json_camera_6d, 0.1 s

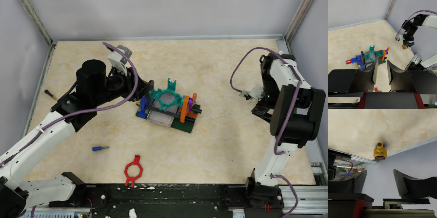R 436 40 926, 35 71 61, 69 -64 34, 86. L -54 -77 802, 73 -42 54, 68 36 -64, 29. Camera 953, -4 -49 -87
{"right": {"position": [0.436, 0.040, 0.926], "rotation": [-0.635, -0.300, 0.712, 0.688, -0.638, 0.345], "gripper": 0.086}, "left": {"position": [-0.054, -0.077, 0.802], "rotation": [-0.076, -0.833, -0.548, 0.677, 0.360, -0.642], "gripper": 0.029}}

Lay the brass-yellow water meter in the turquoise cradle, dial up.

{"right": {"position": [0.449, 0.048, 0.923], "rotation": [-0.690, -0.454, 0.564, 0.688, -0.652, 0.317], "gripper": 0.086}, "left": {"position": [-0.054, -0.077, 0.802], "rotation": [-0.076, -0.833, -0.548, 0.677, 0.360, -0.642], "gripper": 0.029}}
